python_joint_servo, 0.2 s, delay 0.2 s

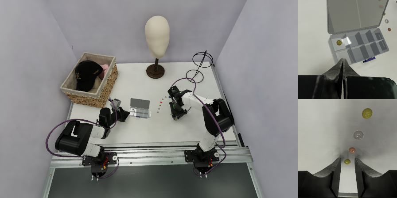R joints 24 99 60 -46 2 18, 252 -180 14, 10 1 -100, 11 -99 0, 24. L joints -16 83 9 54 24 -16, 283 145 40, 72 -61 -32, -50 -78 38, 0. Camera -170 16 945, 53 -1 -85, -3 -100 0
right.servo_j([0.427, 1.726, 1.043, -0.798, 0.032, 0.323])
right.gripper.move(0.024)
left.servo_j([-0.277, 1.443, 0.160, 0.934, 0.410, -0.275])
left.gripper.move(0.000)

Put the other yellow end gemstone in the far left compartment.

right.servo_j([0.433, 1.721, 1.016, -0.778, 0.036, 0.335])
right.gripper.move(0.000)
left.servo_j([-0.271, 1.449, 0.161, 0.872, 0.396, -0.269])
